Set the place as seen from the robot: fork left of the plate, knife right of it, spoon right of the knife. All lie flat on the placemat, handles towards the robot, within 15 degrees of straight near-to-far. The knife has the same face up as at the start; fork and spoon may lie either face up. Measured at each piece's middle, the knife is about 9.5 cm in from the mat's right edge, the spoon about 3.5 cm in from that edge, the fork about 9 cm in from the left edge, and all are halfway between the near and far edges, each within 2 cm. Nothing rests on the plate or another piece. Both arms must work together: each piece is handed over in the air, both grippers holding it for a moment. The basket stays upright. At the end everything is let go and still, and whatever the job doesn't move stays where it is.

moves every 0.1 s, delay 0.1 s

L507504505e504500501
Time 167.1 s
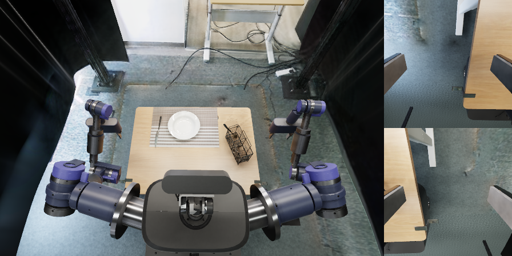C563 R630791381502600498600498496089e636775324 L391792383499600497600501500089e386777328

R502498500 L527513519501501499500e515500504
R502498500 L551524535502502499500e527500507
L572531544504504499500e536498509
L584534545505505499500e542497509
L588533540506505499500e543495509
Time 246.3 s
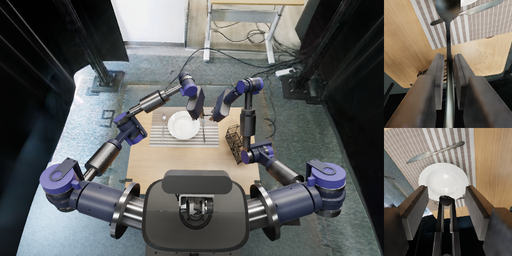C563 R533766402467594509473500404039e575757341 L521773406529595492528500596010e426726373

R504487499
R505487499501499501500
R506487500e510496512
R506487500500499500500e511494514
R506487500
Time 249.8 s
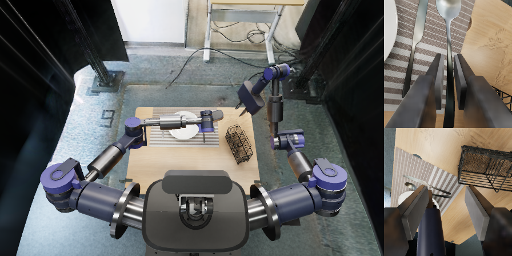C563 R572767409476597498544509411039e613754357 L537806414517592536595474520010e438728367

R514504503501493498500 L505512502505508502500
R513504503501493498500 L504513502505507502500
R511504503501494499500 L503512502505506502500
R511504503501494499500 L503511502504505502500
R513505503501493499500 L503512501503504501500
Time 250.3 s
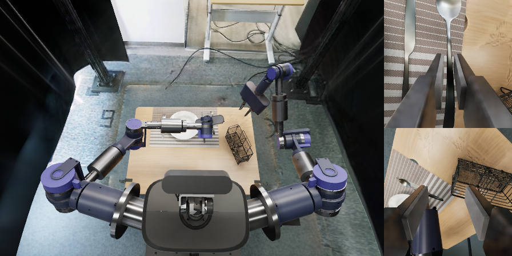C563 R579769411479598497556509418039e620753358 L538812416519588543597477505010e439730365

R513505503501493499500 L502512501502504501500
R511504503501494499500 L502511501502504501500
R512504503501494498500 L502509500
R513504503501493498500 L501509499501501501500
R512504503500493499500 L500508500
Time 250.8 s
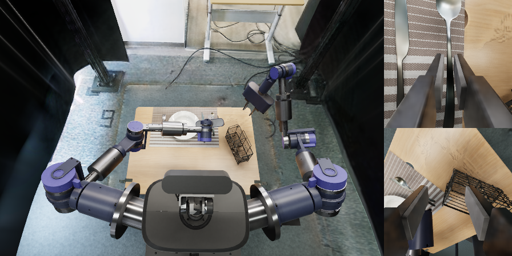C563 R585772412482598496567509426039e626753358 L539818417520587545598478500010e439732364

R512504503500494499500 L500507500500501500500
R511503503501494499500 L501507500
R509503502501495499500 L501506500501501500500
R508503501501496499500 L500506500
R508503501501496499500 L499506500e501497501
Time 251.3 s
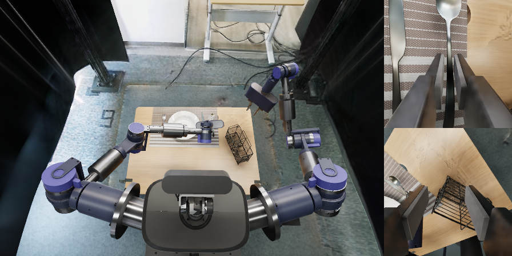C563 R591774413485599496574509434039e631752358 L540821417521587545598478498010e440733363

R508502502500496499500 L500505499e502496502
R507502502500496499500 L500504501
R506502502501496500500 L500503500
R505502501501497500500 L500503500
R505502501500498499500 L500503500
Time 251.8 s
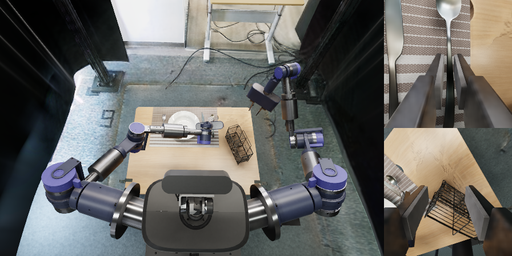C563 R594775414486599496579509439039e634751357 L540823417521587545598478498010e441733363

R504501501500498499500 L500503500
R503501501500498500500 L500503500
R503501501500497500500 L500503500
R504501501 L500502500
R503501500501499500500 L500502499
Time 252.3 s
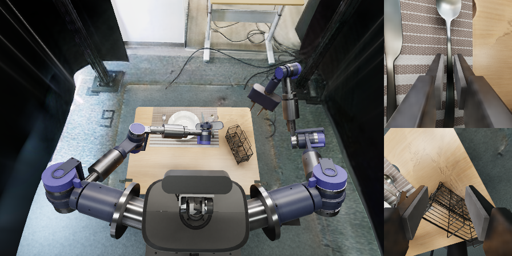C563 R596776414487599495581508442039e635751357 L540824417520587545598478498010e441733362

R502501500501498500500 L500502499
R502500501 L500502500
R502501501 Le502495502
R502501501500499499500 Le502495502
R502501500 L500500500
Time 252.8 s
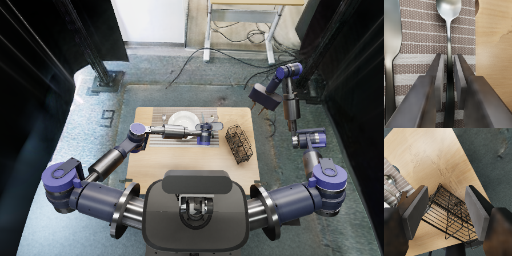C563 R597776415488599496583508444039e636751357 L539826417520587545598478498010e441733362

R502501500500498500500
R503500500 L500501500
R503500501
R502501501500499500500 L500501500
R502501500500498499500
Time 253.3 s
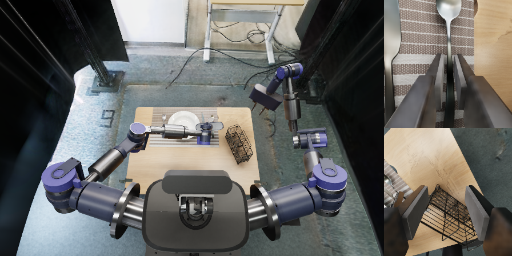C563 R599776415488599495584508446039e637751357 L540825417520587545598478498010e442733362

R502501500 L500502500
hold
hold
hold
hold
L500500500500500500514
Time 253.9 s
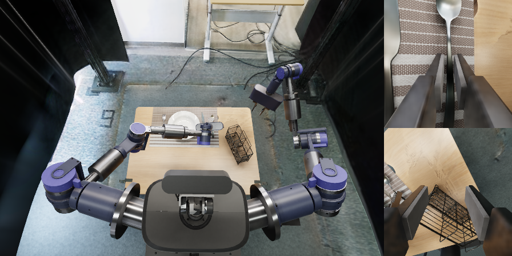C563 R599777415489599495584507447039e638751357 L540826417521587545598478498010e442733362

L500500500500500500514
hold
hold
hold
hold
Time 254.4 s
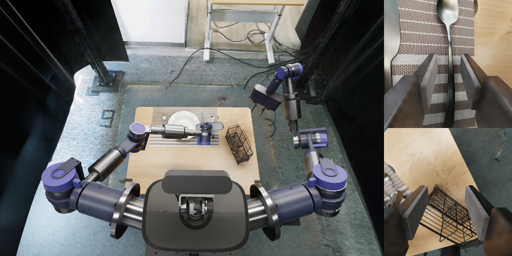C563 R599777415489599495584507447039e638751357 L540826417521587545598478498024e440732363

L499489498
L497478497
L492465496
L487455494499500501500
L478456494497501502500
L469462495497500503500
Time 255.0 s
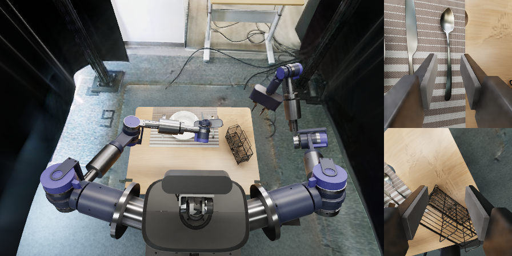C563 R599777415489599495584507447039e638751357 L534808413519588543598480497024e432726370

L462467495496500504500e469492514
L459470494495500504500e468494512
L458472494495500505500
L458473494495501505500
L459471494495500504500
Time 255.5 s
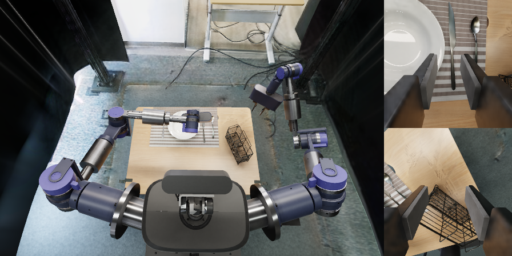C563 R599777415489599495584507447039e638751357 L512792410512593535599488498024e416719377

L458471494495500504500
L458471495495500505500e473494504
L458471494495500505500e475496503
L459473492495500504500
L459472493495500504500
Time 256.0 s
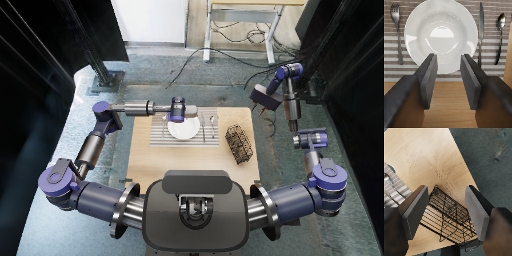C563 R599777415489599495584507447039e638751357 L490776406504597526600497499024e402714381

L468477496496500503500
L477483497497500502500
L488492498
L497498500
hold
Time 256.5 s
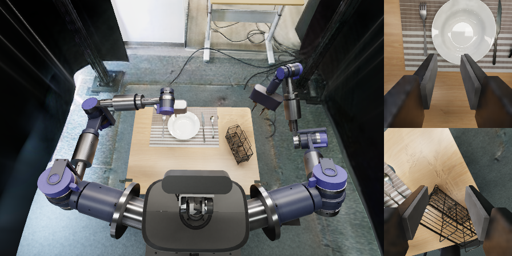C563 R599777415489599495584507447039e638751357 L479769405500598521600500500024e395710382

hold
hold
hold
hold
hold
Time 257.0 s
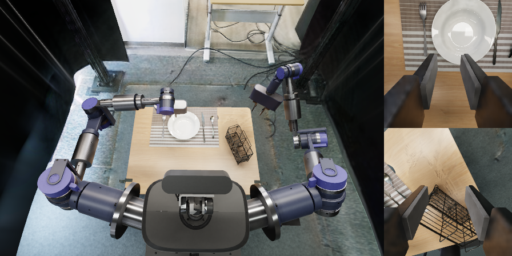C563 R599777415489599495584507447039e638751357 L479769405500598521600500499024e395710382

hold
hold
hold
hold
hold
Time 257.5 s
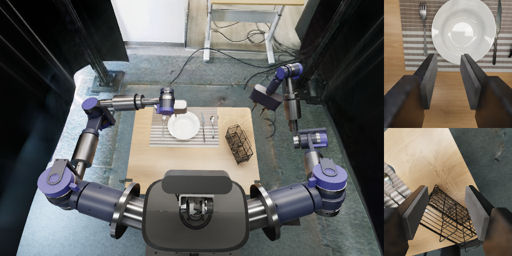C563 R599777415489599495584507447039e638751357 L479769405500598521600500499024e395710382

hold
